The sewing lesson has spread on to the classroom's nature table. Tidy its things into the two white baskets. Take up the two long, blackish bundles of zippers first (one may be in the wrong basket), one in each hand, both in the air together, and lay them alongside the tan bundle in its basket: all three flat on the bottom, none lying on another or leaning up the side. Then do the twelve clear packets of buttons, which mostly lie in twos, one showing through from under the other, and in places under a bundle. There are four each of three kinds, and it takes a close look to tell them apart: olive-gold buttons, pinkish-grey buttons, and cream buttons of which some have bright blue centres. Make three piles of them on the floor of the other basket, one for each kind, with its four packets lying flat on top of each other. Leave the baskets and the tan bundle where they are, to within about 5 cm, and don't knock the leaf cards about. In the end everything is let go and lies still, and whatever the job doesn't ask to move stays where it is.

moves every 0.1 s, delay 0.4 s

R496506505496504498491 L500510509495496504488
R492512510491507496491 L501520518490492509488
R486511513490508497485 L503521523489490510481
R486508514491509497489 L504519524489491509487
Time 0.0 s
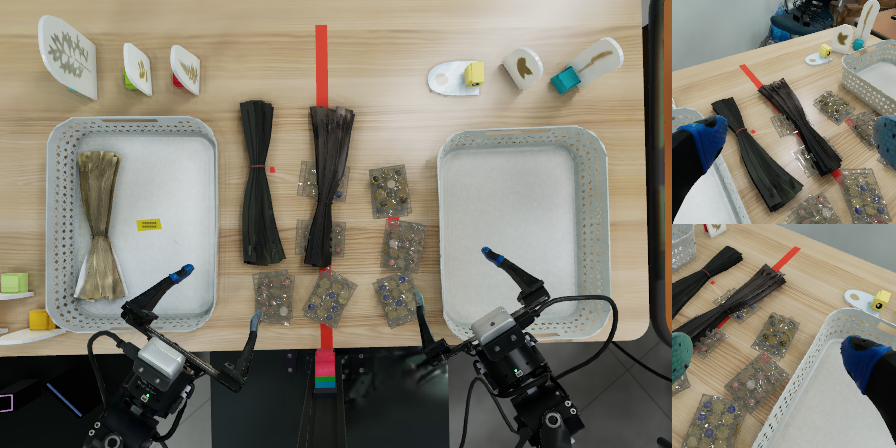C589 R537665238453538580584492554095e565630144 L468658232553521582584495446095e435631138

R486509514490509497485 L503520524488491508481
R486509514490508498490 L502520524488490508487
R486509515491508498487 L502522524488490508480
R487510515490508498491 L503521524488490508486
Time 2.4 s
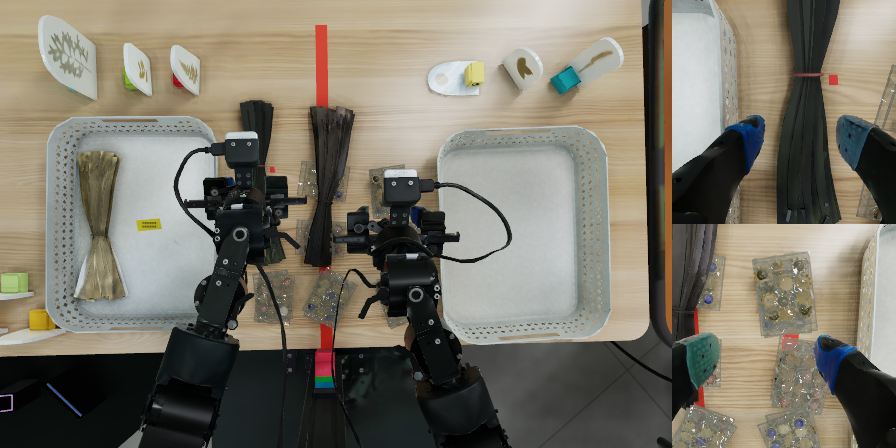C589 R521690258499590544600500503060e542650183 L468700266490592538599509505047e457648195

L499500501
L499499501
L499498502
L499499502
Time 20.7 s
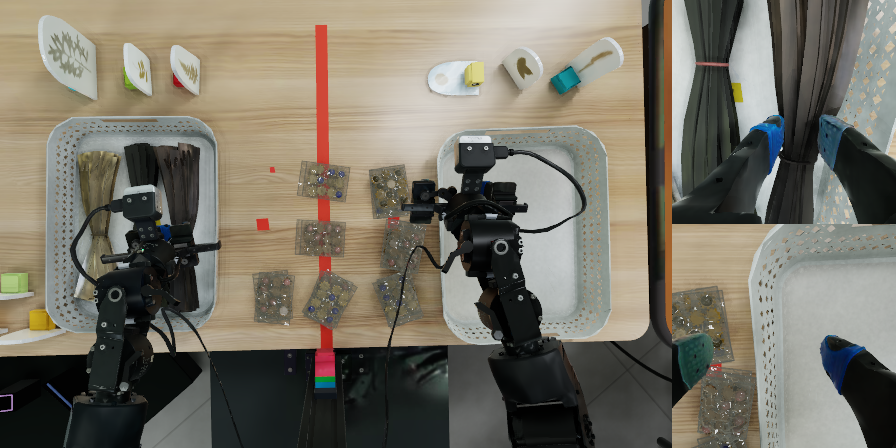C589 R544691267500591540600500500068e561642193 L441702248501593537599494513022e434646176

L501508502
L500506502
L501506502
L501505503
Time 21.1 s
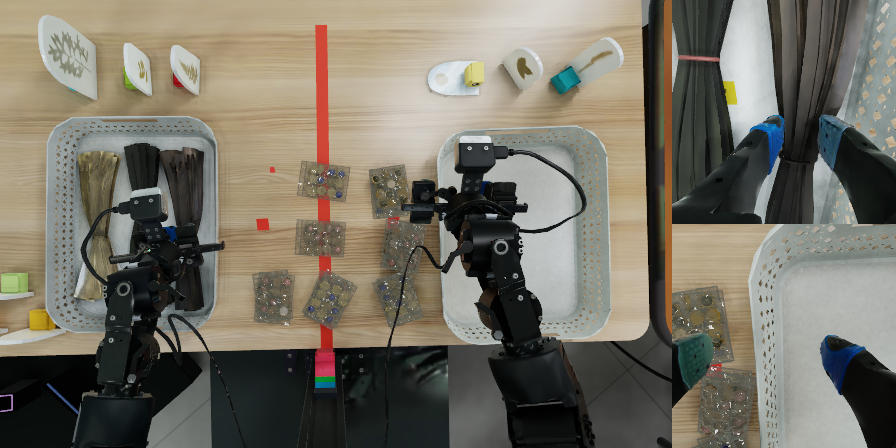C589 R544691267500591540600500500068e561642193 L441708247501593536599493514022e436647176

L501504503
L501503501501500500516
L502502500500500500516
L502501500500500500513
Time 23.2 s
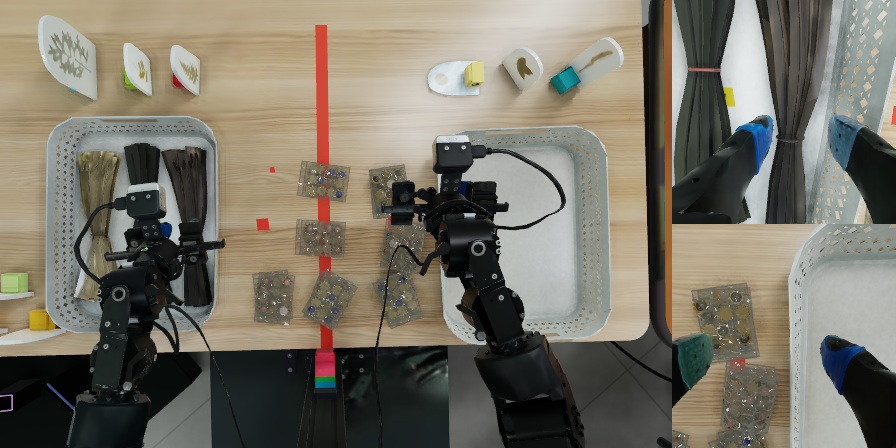C589 R537690267499592540600500502068e558643195 L442699248502592538599493512037e434646176

R492509502500499499500 L483483480507504502514
R489511501 L478481475507504503508
R492507502 L484485483506503503500
R496509502 L487488485505503502515
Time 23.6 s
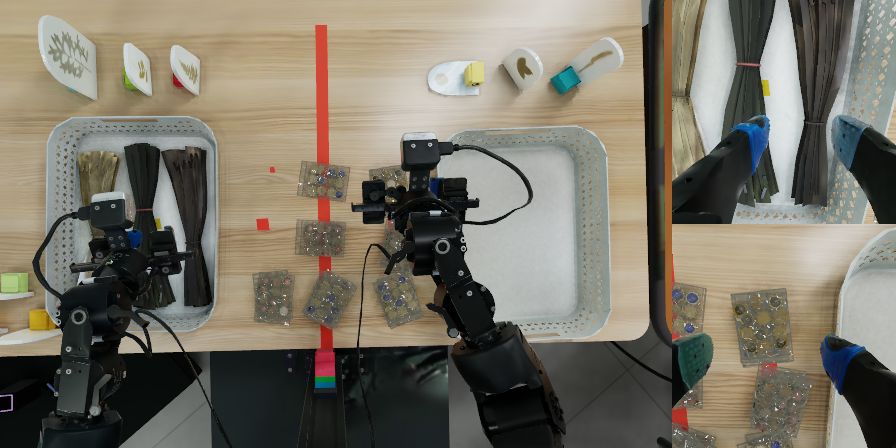C589 R527690268498592540600500505068e553644197 L435690246501591541599494512044e428642171

R499511502 L489489487505504501515
R499513500 L488490487504503502509
R499511500 L491491489503502502500
R499510499 L493492492503502501500
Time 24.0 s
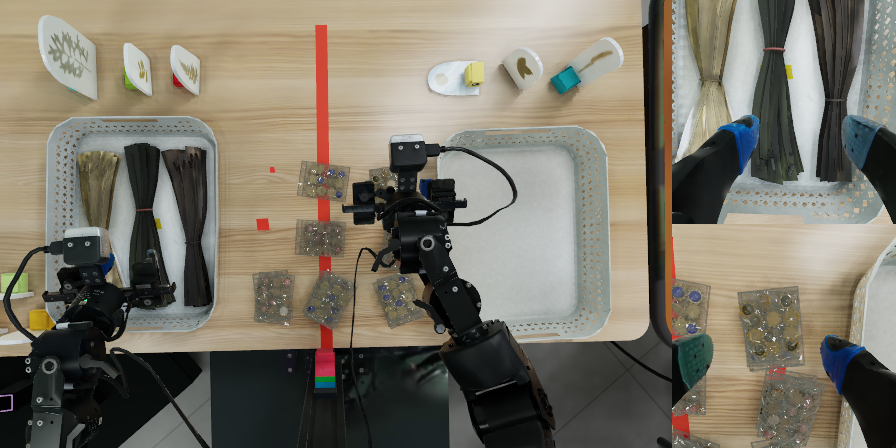C589 R524694267498592539600500506068e551645198 L429685238499588548600496508054e425638160

R498508499 L494493494503502501500
R499507499 L495495495
R499506500 L496495495502502501500
R499506499 L496494496
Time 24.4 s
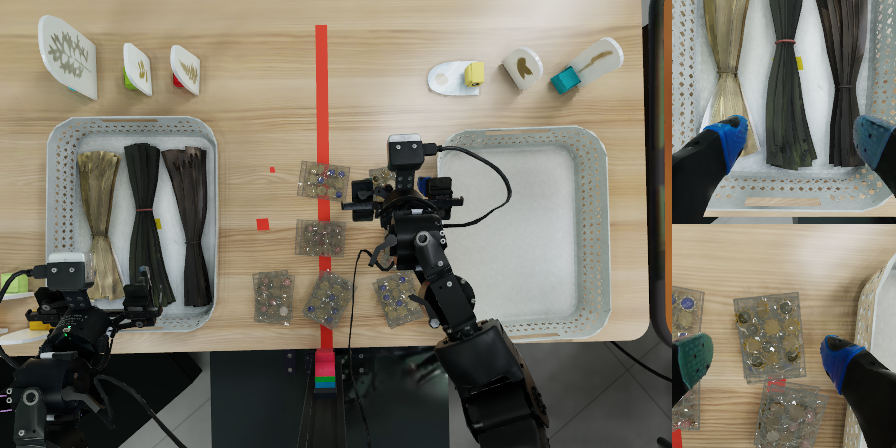C589 R524698269499592540600499505068e549645198 L425682233500585553600498504069e424633152

R498506499 L496495495502501500500
R498504499 L497496497
R499503499 L499498498
hold
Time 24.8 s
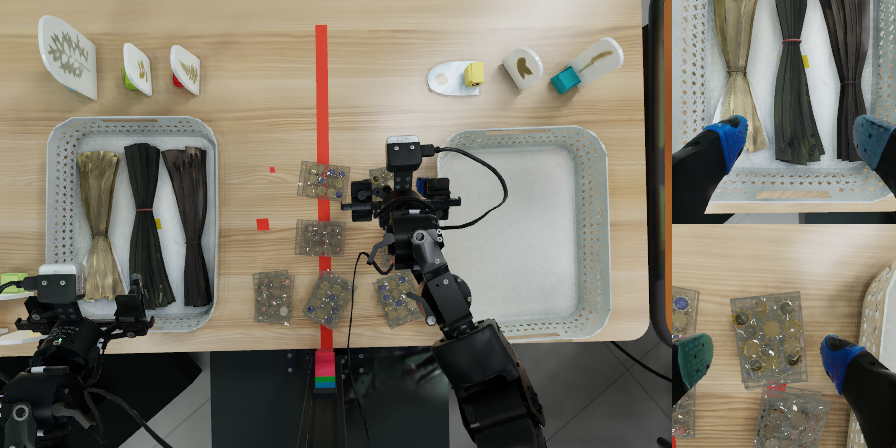C589 R524701268499592540600499506068e548645198 L423680231500583556600499502069e425631149

L501498501
hold
hold
hold
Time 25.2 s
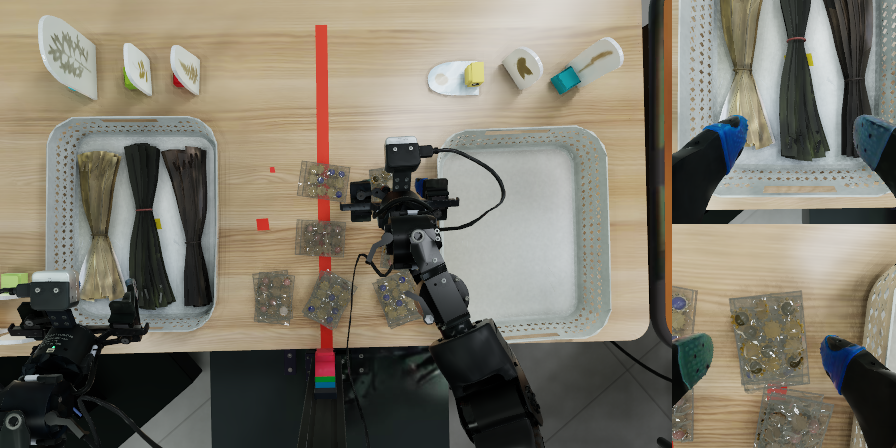C589 R524702268499592540600498506068e548646198 L422679230499582557600500501069e425630147

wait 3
R500511500500499500500
R500523499
R501520497
R501511498
R501503500501500500460
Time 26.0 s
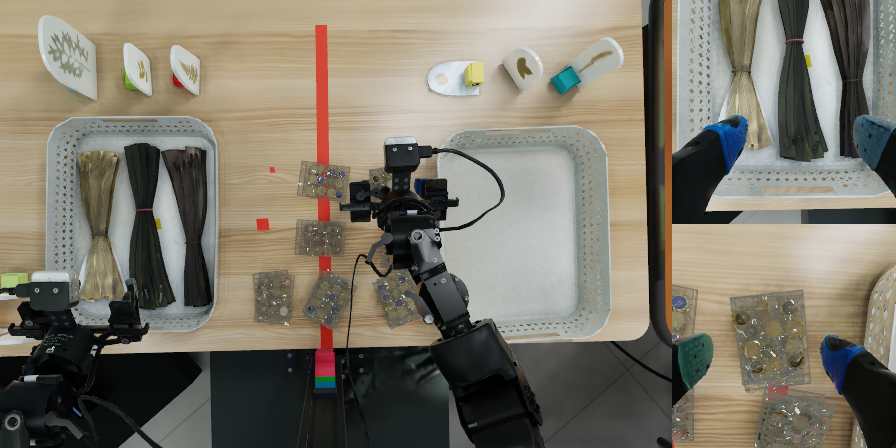C589 R524703268499591540600499506068e547646198 L422678230500582557600499501069e425630147

R500501500500500500460
R501500500500500500460
R501500500500500500460
R501500500500500500460
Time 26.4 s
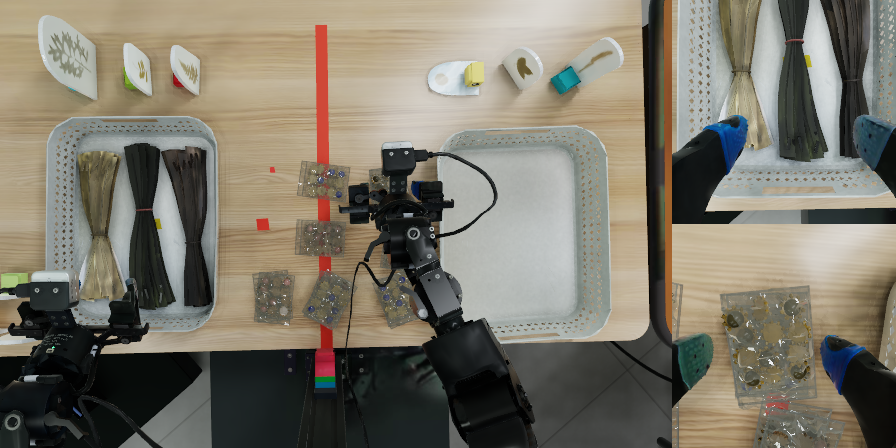C589 R524709268499592540600499507062e546646198 L422678230500582557600499501069e425630147

R501500500500500500460
R501482500
R501464500
R501451504
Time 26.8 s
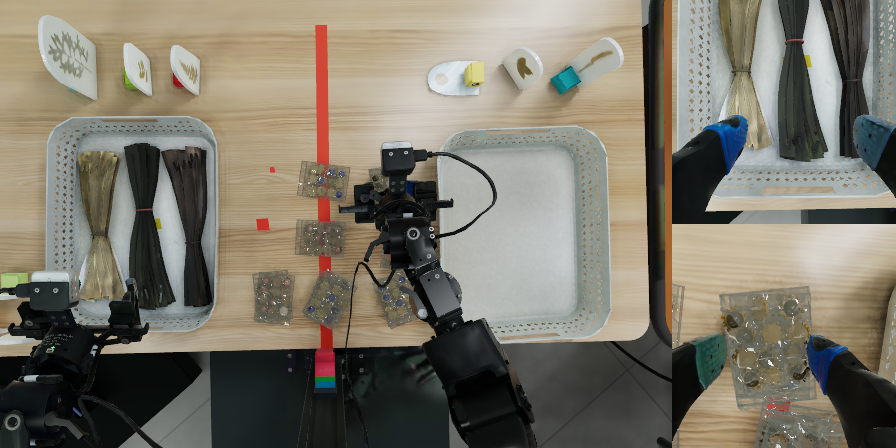C589 R524709268498591541600499507051e546646198 L422678230500582557600499501069e425630147

R500450504502500501490
R500468505
R500486505
R502497502
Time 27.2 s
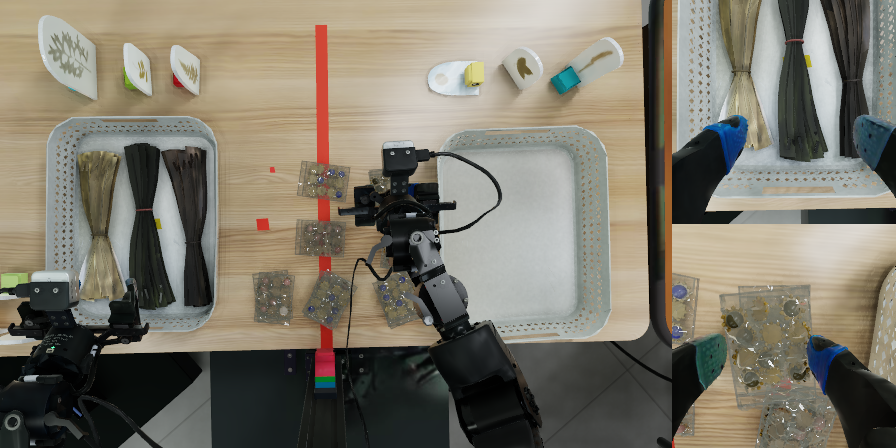C589 R523701266497593538600500507051e548646197 L422678230500582557600499501069e425630147

R503499501
R503499501
R502499501
R502499501
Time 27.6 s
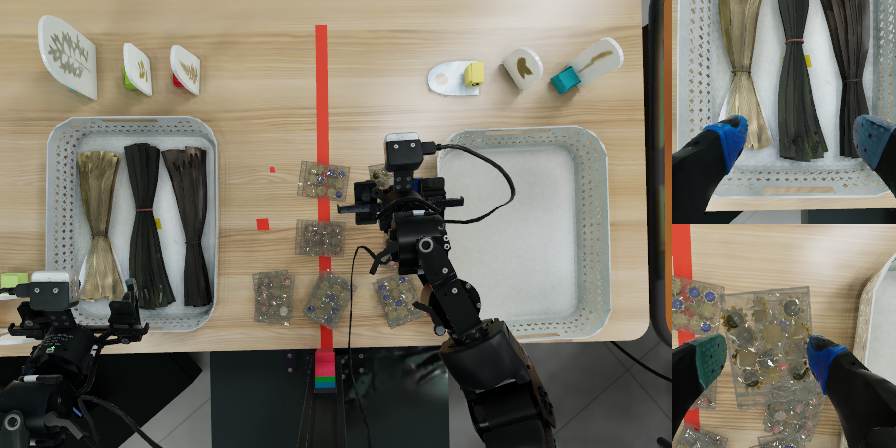C589 R522691267496592539600501508051e551644198 L422678230500582557600499501069e425630147

hold
hold
hold
hold
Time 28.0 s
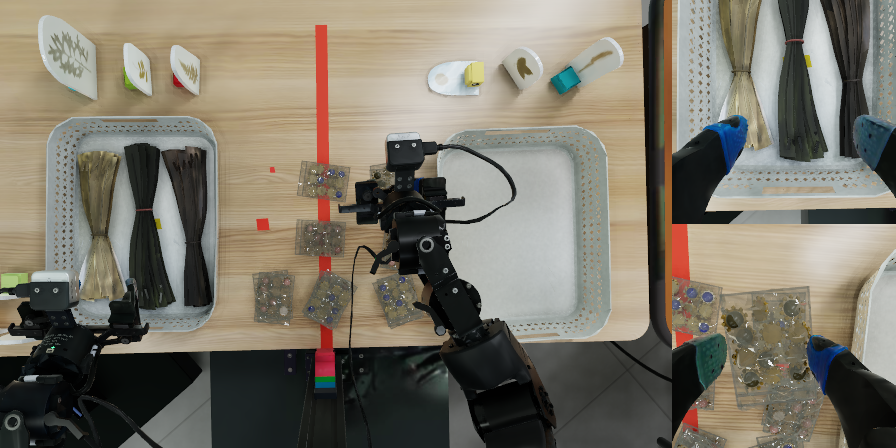C589 R523691267496592539600501507051e551644198 L422678230500582557600499501069e425630147

R514500498
R529500496500502501460
R540501494500504501460
R524500496500502500460
R523500497500501500490
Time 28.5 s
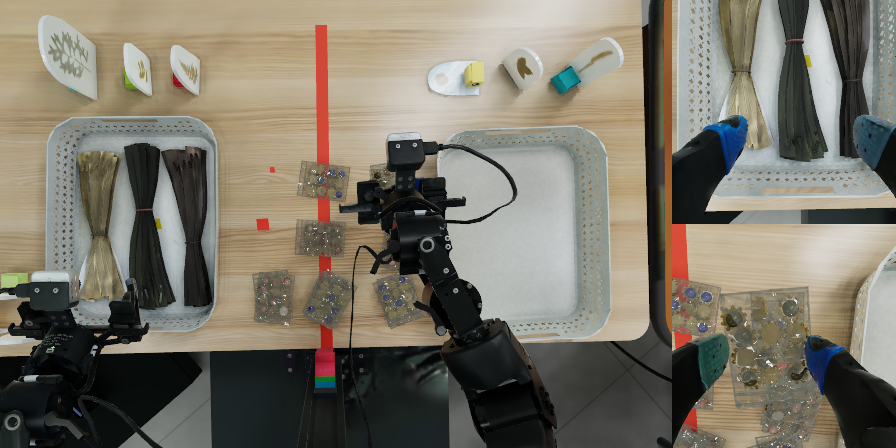C589 R524691268496592539600501508048e552644198 L422678230500582557600499501069e425630147

R527500496500501502490
R540501494500504501490
R526500496
R523502496
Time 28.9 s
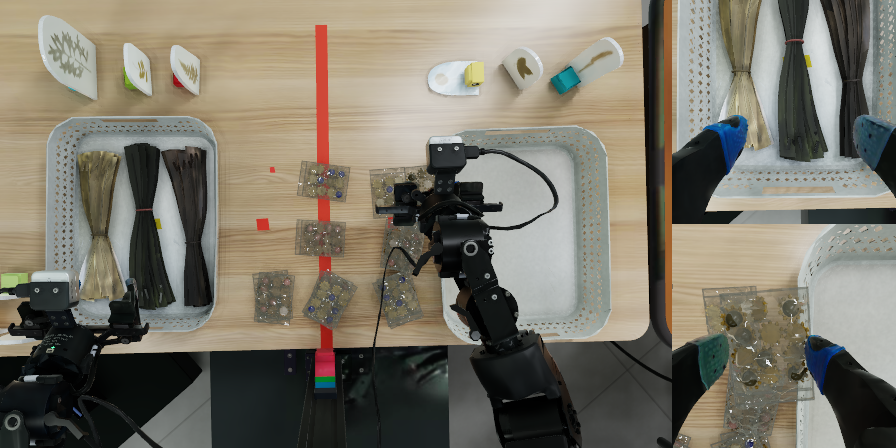C589 R535691266497592539600501505048e559643194 L422678230500582557600499501069e425630147

R527505496500501501490
R535506495500504500490
R529518495500504500490
R520528496
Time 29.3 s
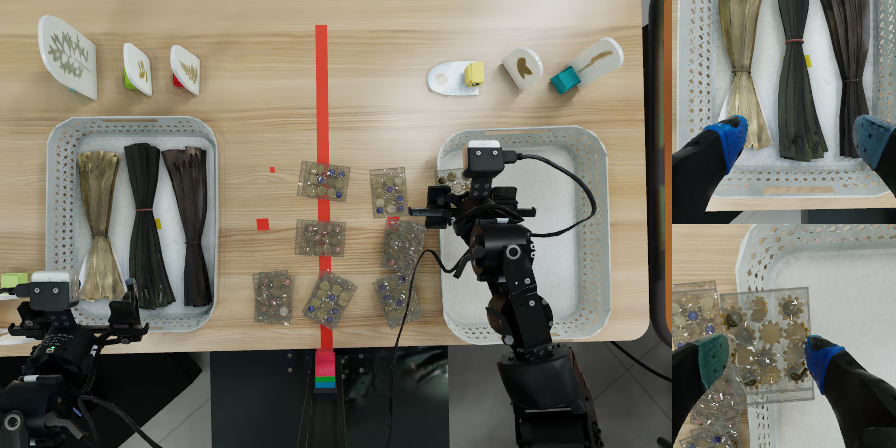C589 R547691265497592539600502502048e564641191 L422678230500582557600499501069e425630147

R513525494
R506522496
R500521499
R500522497
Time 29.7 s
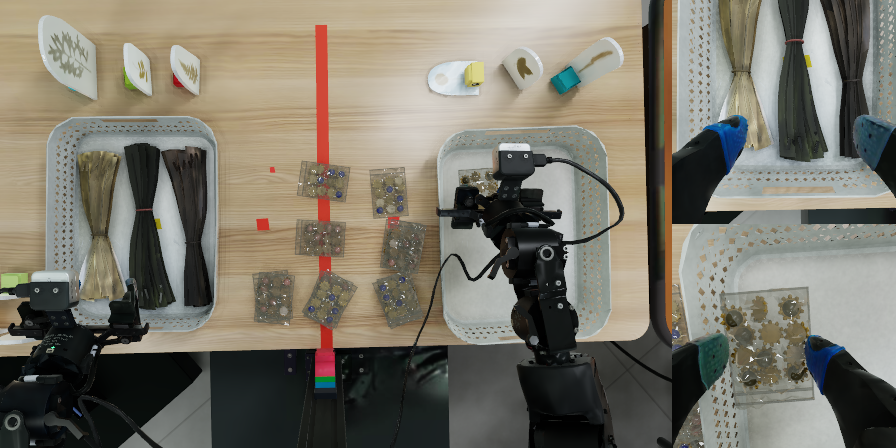C589 R556693265498591542600502500048e567640189 L422678230500582557600499501069e425630147

R500517499
R500513500
R499511501
R499509501
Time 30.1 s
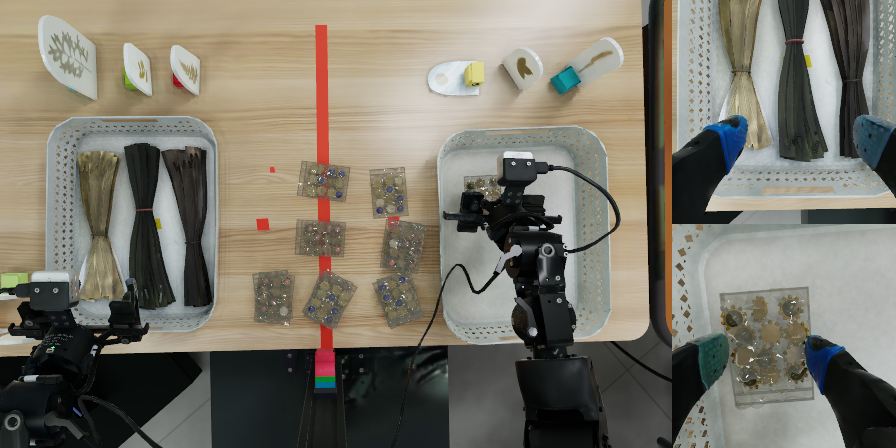C589 R561703264498592540600503498048e565641189 L422678230500582557600499501069e425630147

R498509501
R499508501
R498507500
R498506500
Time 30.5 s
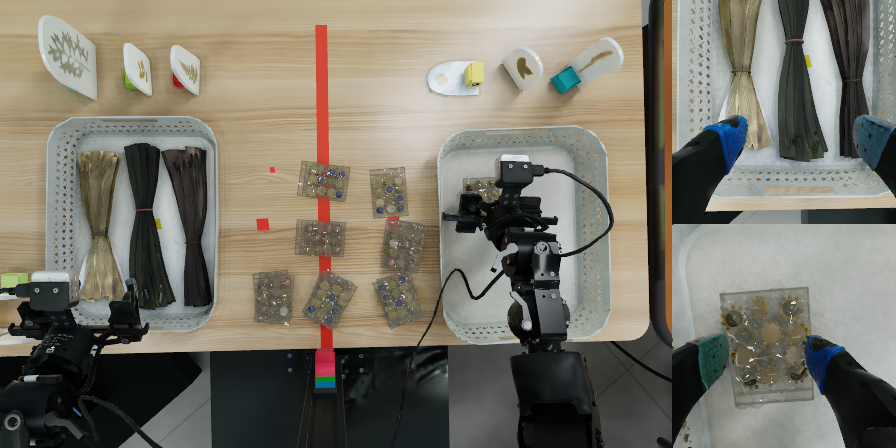C589 R562708263499592540600502498048e564642190 L422678230500582557600499501069e425630147

R497504501500500501522
R497502501500500501522
R497502500499500501518
R497502500
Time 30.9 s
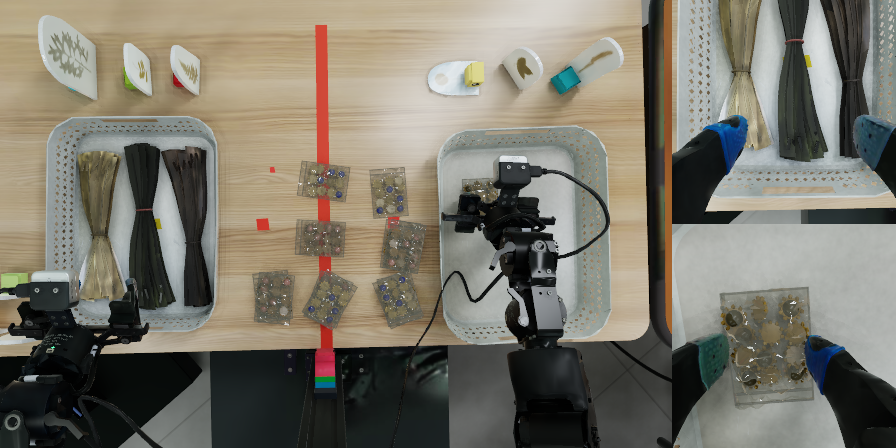C589 R562710263499592540600502498048e563642191 L422678230500582557600499501069e425630147

R497502500
R497502500
hold
hold
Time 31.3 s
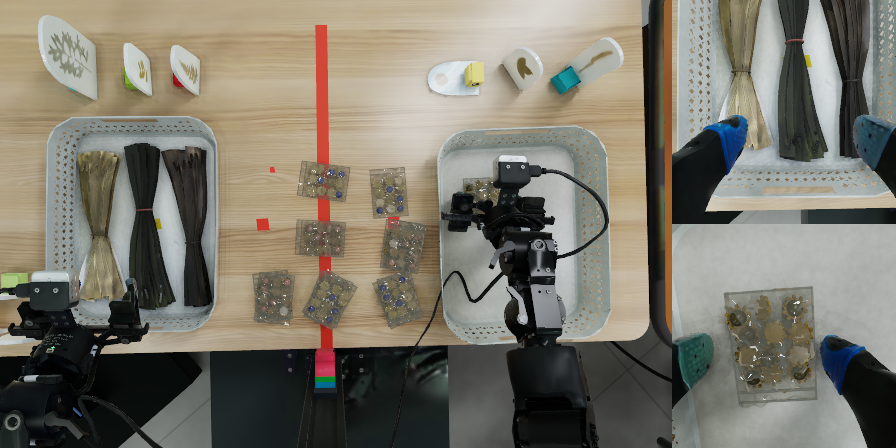C589 R562711264499592540600503497068e563642191 L422678230500582557600499501069e425630147

hold
hold
hold
R500477500
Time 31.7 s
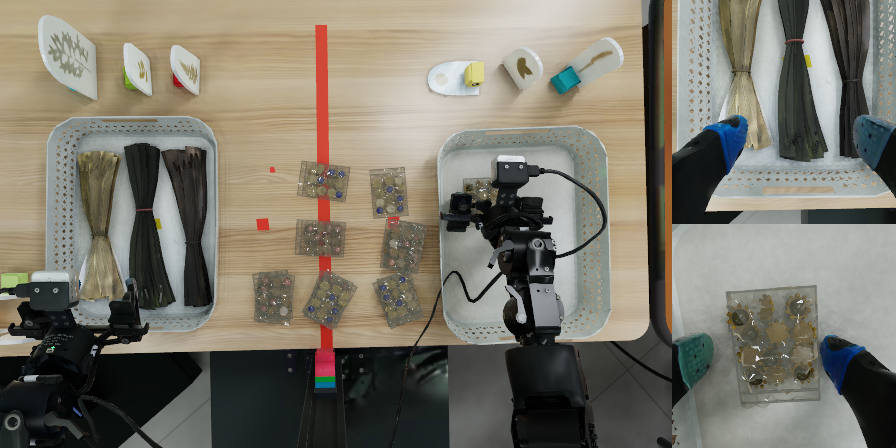C589 R562711264498592539600503498068e562642191 L422678230500582557600499501069e425630147

R500454500
R491443505
R482448505501500498500
R470466502
R466479503499499499500
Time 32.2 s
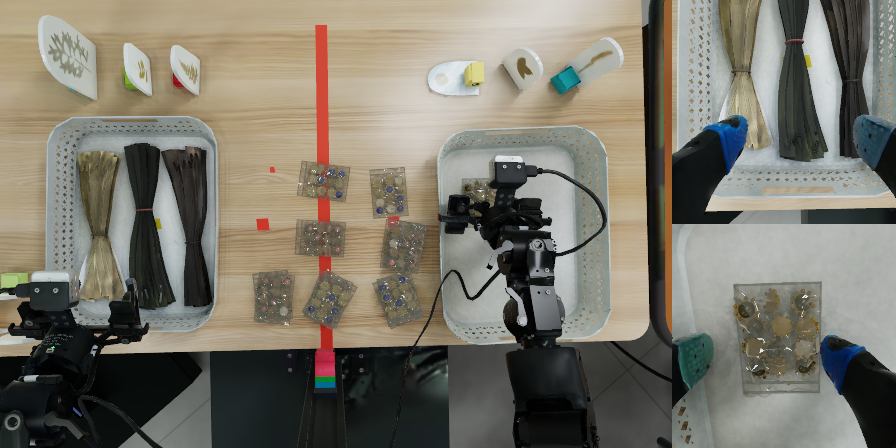C589 R560710262497593537600504498068e563642191 L422678230500582557600499501069e425630147

R468486503
R465491504499499499500
R465496504
R463498503499499499500
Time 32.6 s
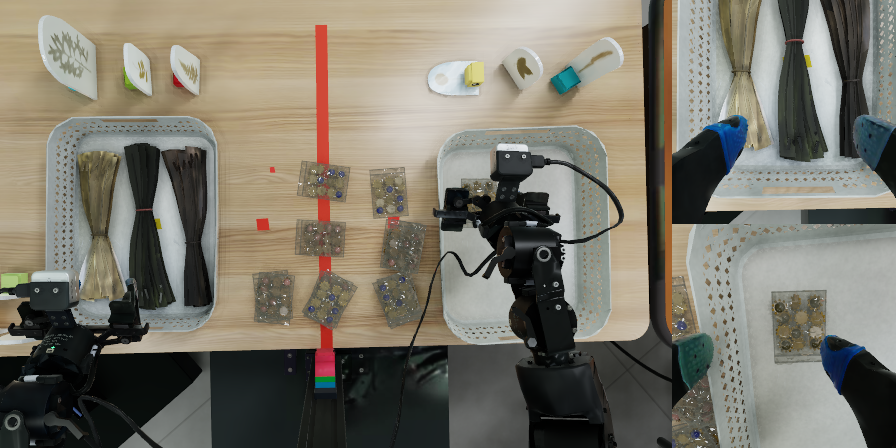C589 R555691264499593537600502497068e567640190 L422678230500582557600499501069e425630147

R464500502498500499500
R463502503498501499500
R468503502
R478511501498500499500
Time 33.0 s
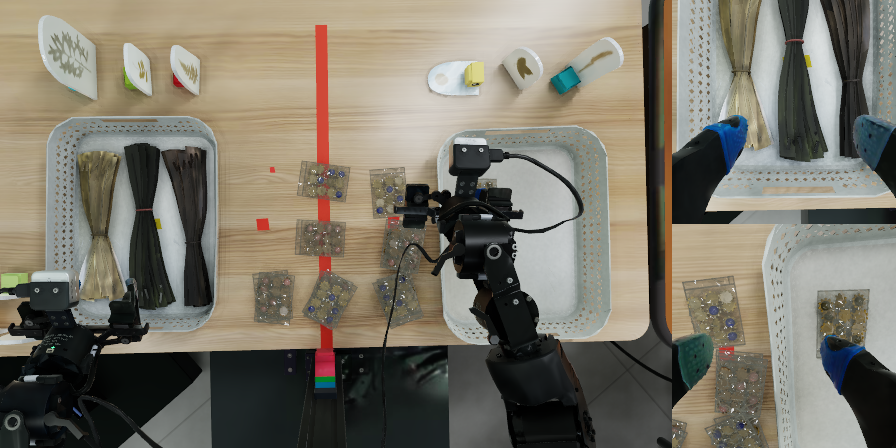C589 R542688264501594535600500497068e561642194 L422678230500582557600499501069e425630147

R485517501
R491513500e484505499
R497513499e487505496
R499516499
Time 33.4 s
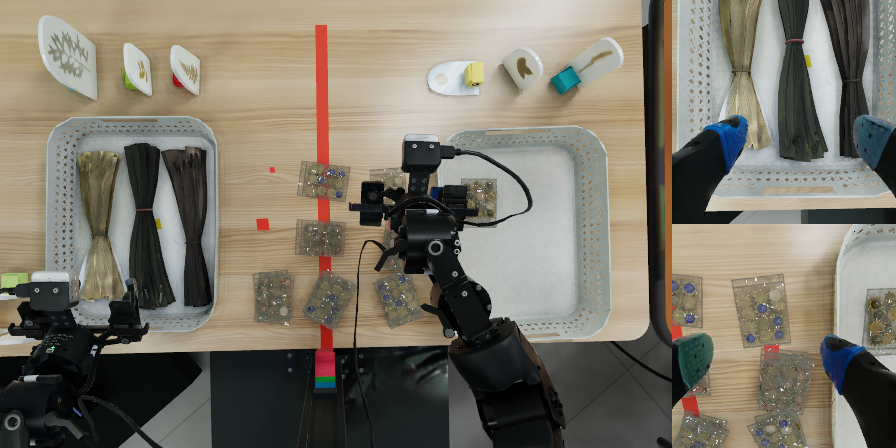C589 R527689265502594533600499497068e552644199 L422678230500582557600499501069e425630147

R501519496
R501515497
R501512498
R501511498
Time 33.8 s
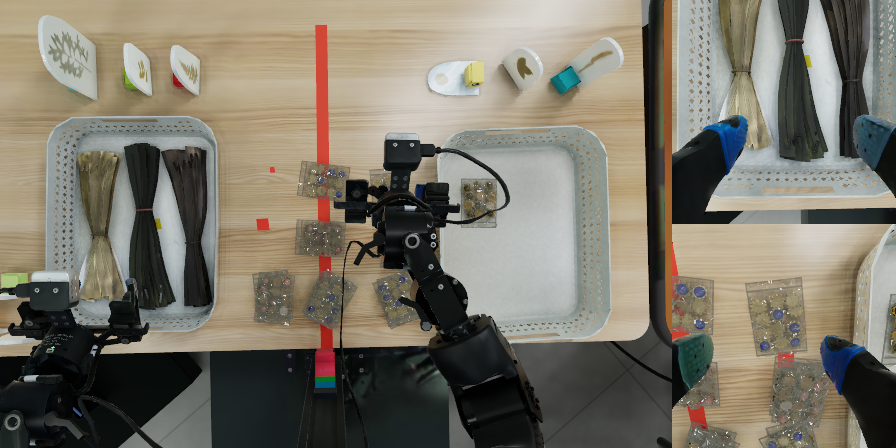C589 R523693266503594533600498498068e547645199 L422678230500582557600499501069e425630147

R500510498
R501510497
R500509497
R500507497
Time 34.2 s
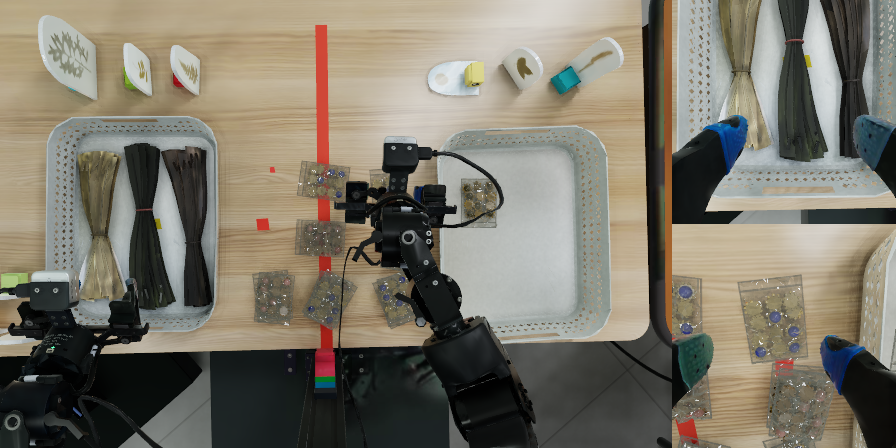C589 R523699265504594533600497498068e546646199 L422678230500582557600499501069e425630147

R500504498
R501503498
R501502499
R501502499
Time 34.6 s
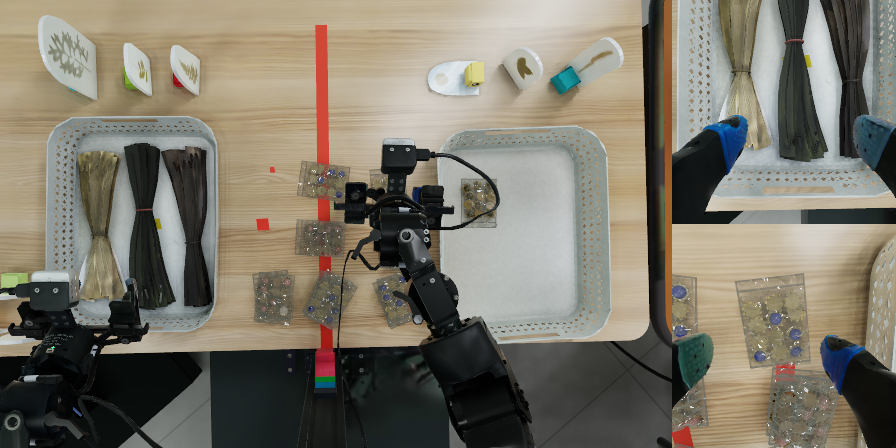C589 R523701265504594533600497498068e545646198 L422678230500582557600499501069e425630147

R500501499
R500501499
hold
hold
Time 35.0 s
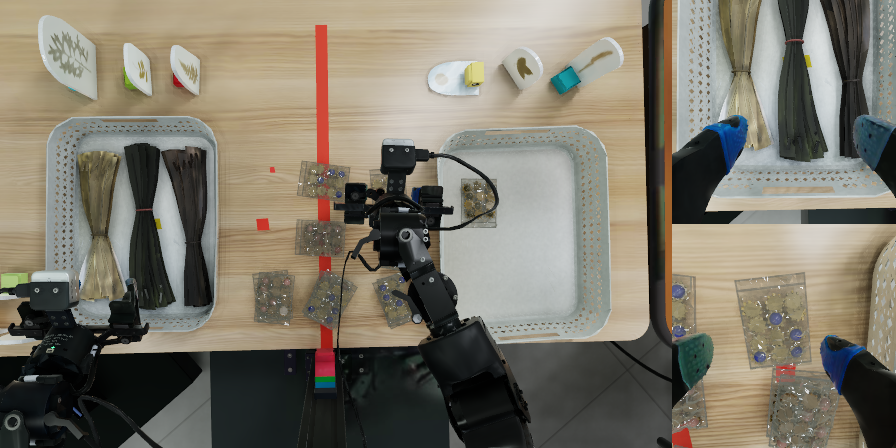C589 R523702265504594533600497498068e545646198 L422678230500582557600499501069e425630147

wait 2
R501515503501501500500
R503529506503502500500
R504529503
R503517501
R501506503
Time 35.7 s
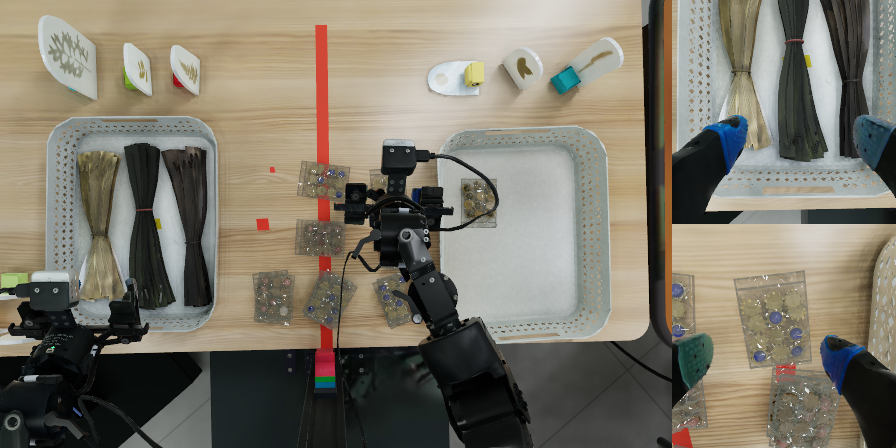C589 R523702265504595532600497497068e544646198 L422678230500582557600499501069e425630147

R500501504501500500460
R501500502500500500460
R501499501500500500460
R502499501500500500460
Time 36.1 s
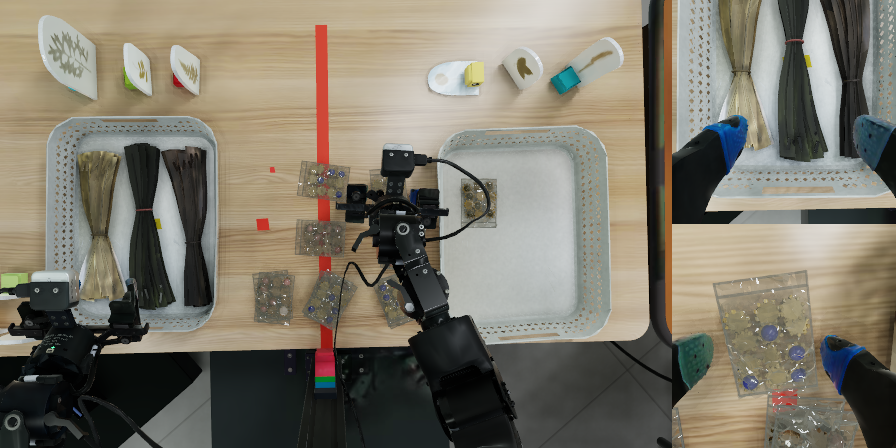C589 R524712266504594534600497495068e541646199 L422678230500582557600499501069e425630147

R502499501500500500460
R501499501500500499460
R500478501500500500490
R501456501
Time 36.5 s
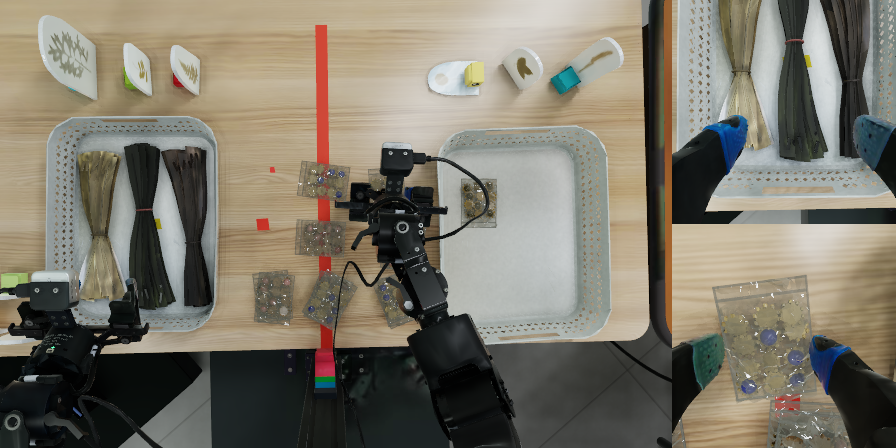C589 R523713266504594535600498496054e541646199 L422678230500582557600499501069e425630147

R501443505503500501490
R499443504503499502490
R499465503503499502490
R500485505503500500490
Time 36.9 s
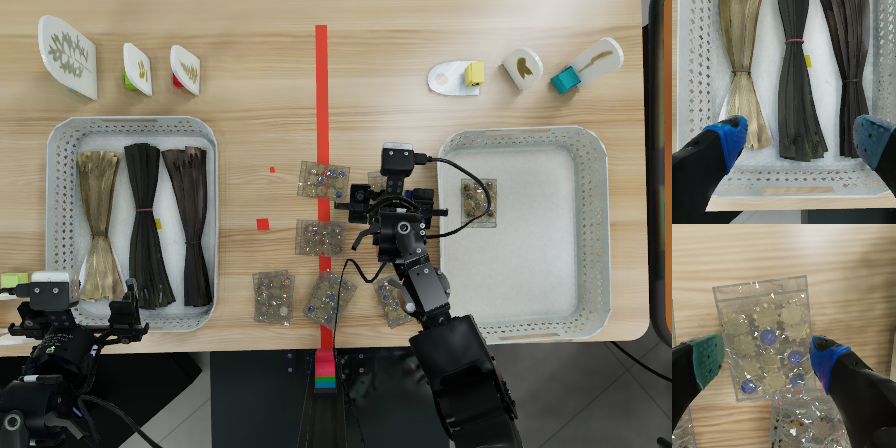C589 R523708265503595532600499495054e542646199 L422678230500582557600499501069e425630147

R501498501
hold
hold
hold
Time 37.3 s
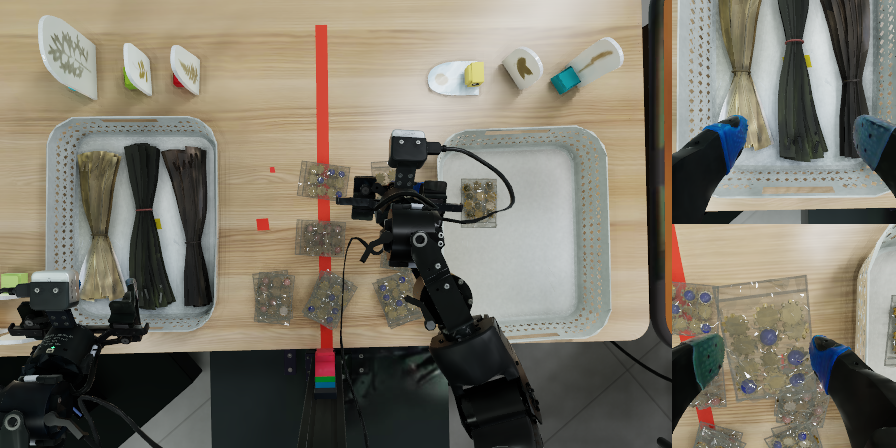C589 R523691267500594534600501496054e547645199 L422678230500582557600499501069e425630147

R515500495500499499490
R529500491500498499490
R537501488500498499490
R536500488500498500490
R536499489501497500490
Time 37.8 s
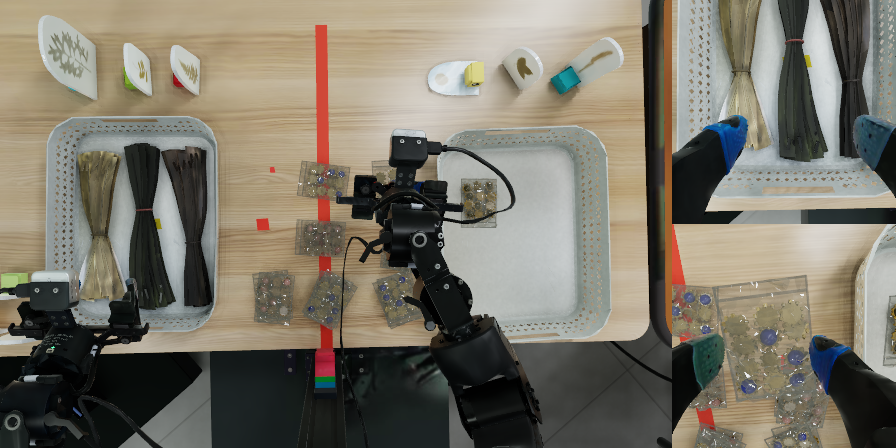C589 R524691267501594535600501495054e548645199 L422678230500582557600499501069e425630147

R537499490
R536501489500498499490
R536503488
R536503489501498499490
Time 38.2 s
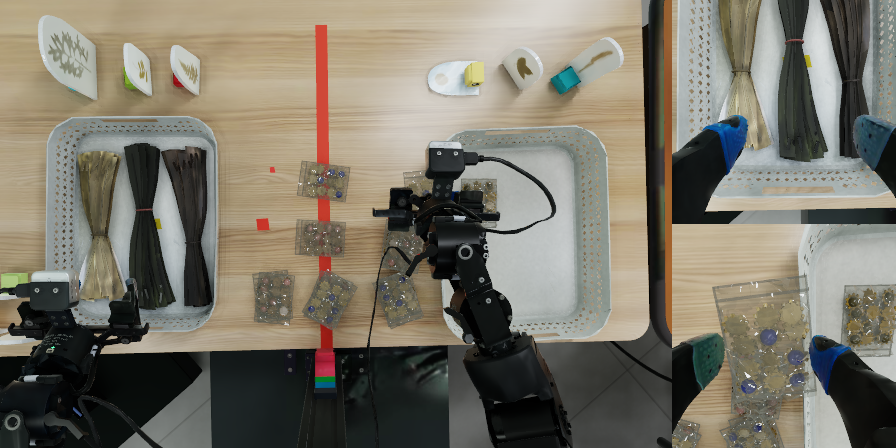C589 R537691263501594534600500499054e557644193 L422678230500582557600499501069e425630147

R535508489
R534513489500499500490
R534516488499499500490
R535517487
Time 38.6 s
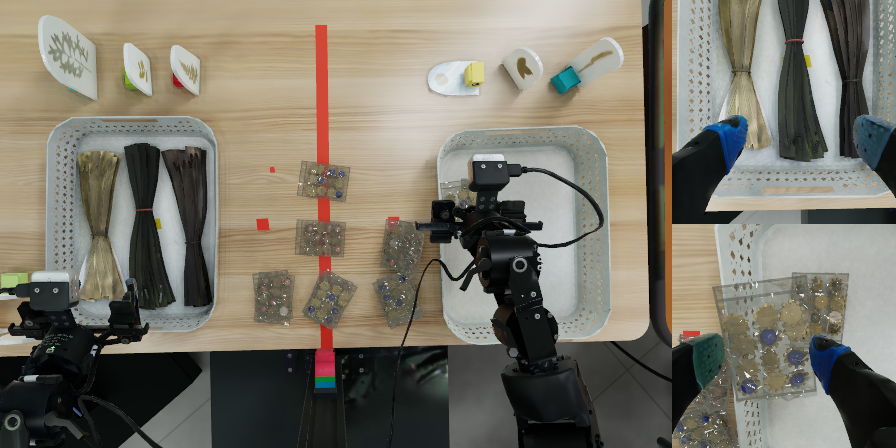C589 R551692259500594534600499502054e565642187 L422678230500582557600499501069e425630147

R534518488499500499490
R534519488
R532517489500500499490
R529515489
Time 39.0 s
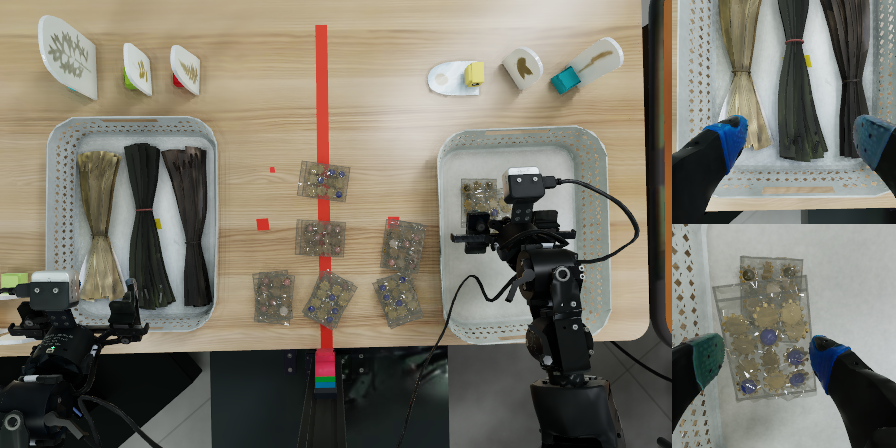C589 R562696256499593535600499505054e570639183 L422678230500582557600499501069e425630147

R524514490499500500490
R519511493
R515508495
R511506499
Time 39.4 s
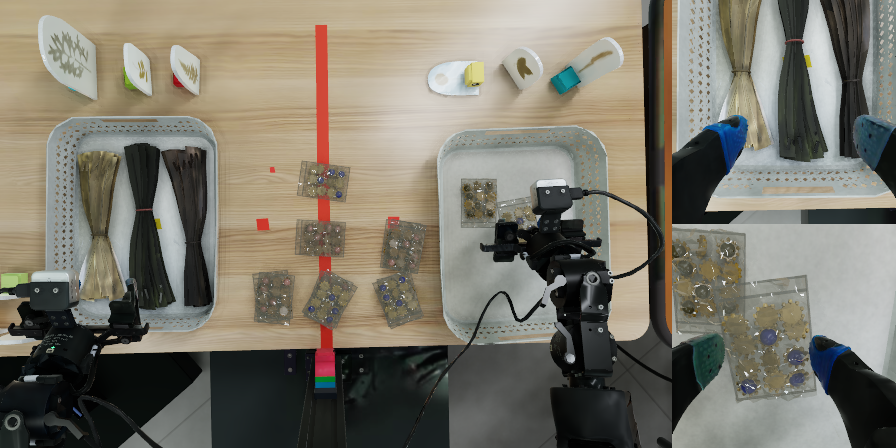C589 R576703253500593536600498506054e572637181 L422678230500582557600499501069e425630147

R508507499
R506507500
R503506500
R503506500
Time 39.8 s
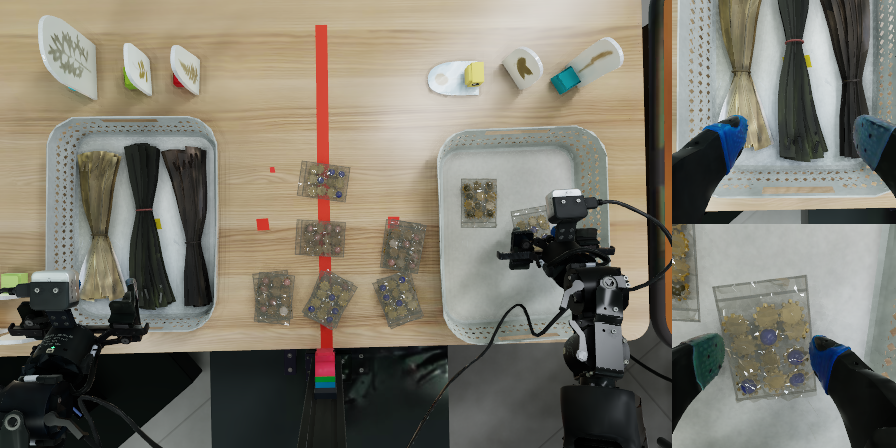C589 R583708250499594535600498506054e573637181 L422678230500582557600499501069e425630147

R501506500501499500490
R500505501
R498505502
R498503502500500501516
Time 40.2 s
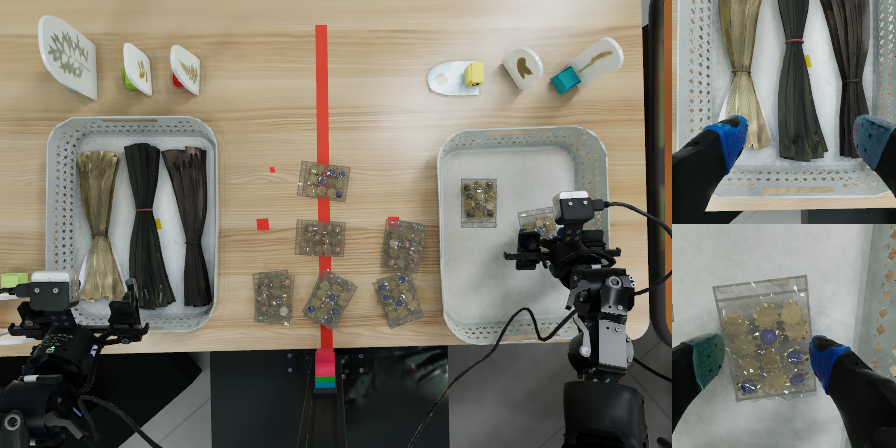C589 R586710249500594535600498505054e573637183 L422678230500582557600499501069e425630147

R498501501500500501517
R498500501500500501514
R498500501
hold
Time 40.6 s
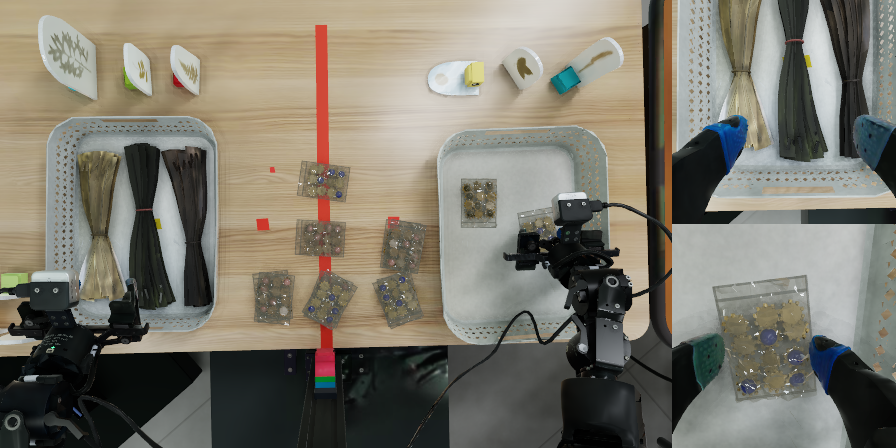C589 R586712249501594535600497506054e572637183 L422678230500582557600499501069e425630147

hold
hold
hold
hold
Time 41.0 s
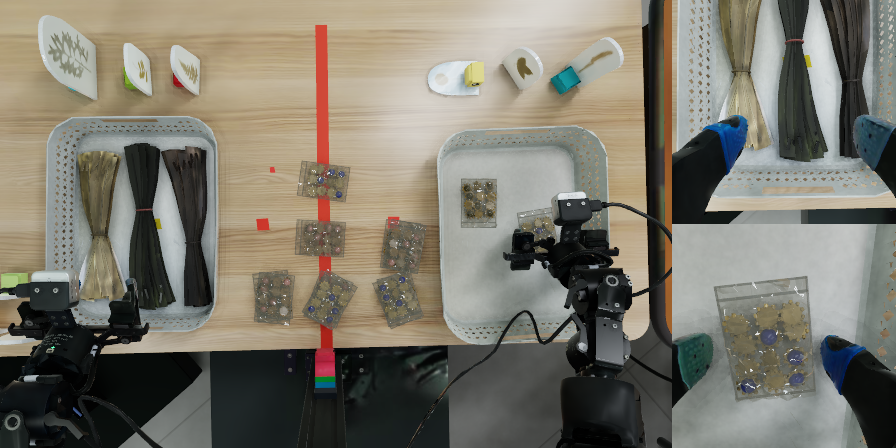C589 R586712249500594535600498506068e573637183 L422678230500582557600499501069e425630147

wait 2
R500477500
R500454500
R488445502503501498500
R472452500504502498500
R455462496503501501500
R454465495503502501500
R457475497503503500500
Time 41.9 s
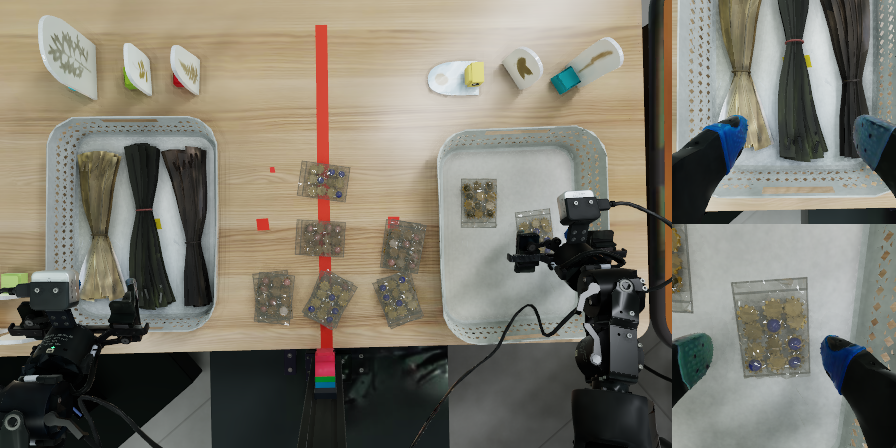C589 R585701249500594534600498504068e575635180 L422678230500582557600499501069e425630147

R459488496503503500500
R460496495502503501500
R459498494501503501500
R460498495502503501500
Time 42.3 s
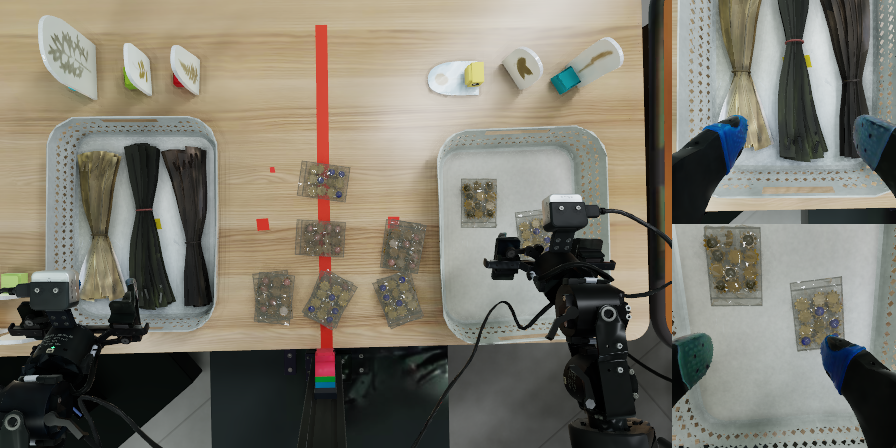C589 R570687248502593537600498499068e576633173 L422678230500582557600499501069e425630147

R458498497502502501500
R459499497502503501500
R459499497502503501500e471519501
R459499496502503501500e466520499
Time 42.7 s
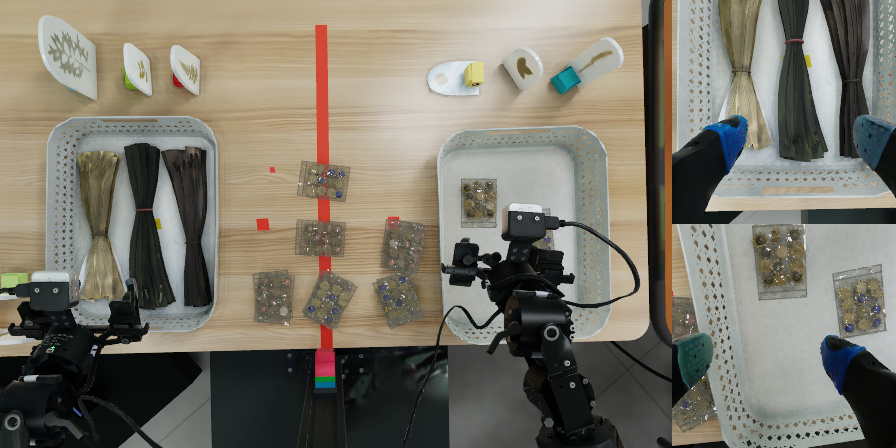C589 R558685245505592538600497494068e573637172 L422678230500582557600499501069e425630147

R462505496502503503500
R470511496501502502500
R482510498e474509493
R491513498e475507489
